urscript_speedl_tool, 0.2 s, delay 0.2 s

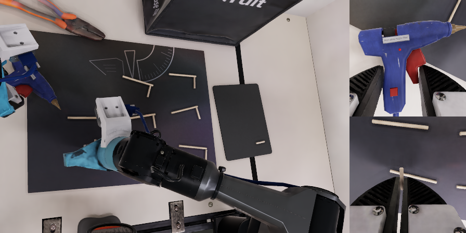R 144 668 73, -6 99 14, 98 3 21, 3. L -33 659 184, 39 92 3, 51 -19 -84, 45. Camera 720, 42 88 21, 90 -43 0

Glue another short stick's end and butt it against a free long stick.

speedl(in_tool([-0.030, 0.028, 0.020, 0.00, -0.07, 0.20]), a=5) # right
rq_move(255) # right
speedl(in_tool([0.000, 0.000, 0.000, 0.00, 0.00, 0.00]), a=5) # left
rq_move(255) # left
